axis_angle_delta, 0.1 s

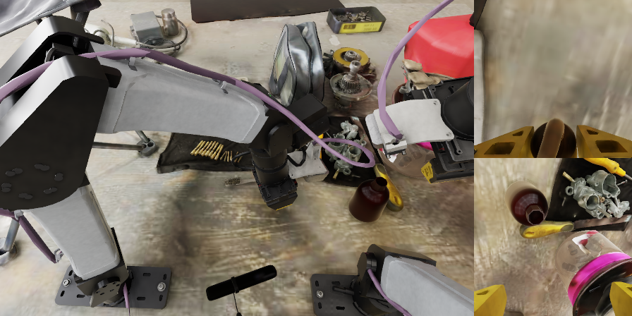R 164 -261 239, 32 -6 -95, 94 15 31, 68. L 181 -72 51, 5 -20 -98, -95 -32 2, 27. Camera -94 -4 533, 60 3 -80, 4 -100 -1

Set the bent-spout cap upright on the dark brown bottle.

right gripper: 6.8
left position: 0.5 -4.8 2.4; rotation: -0.94 -0.32 -0.05 17.8; gripper: 0.0
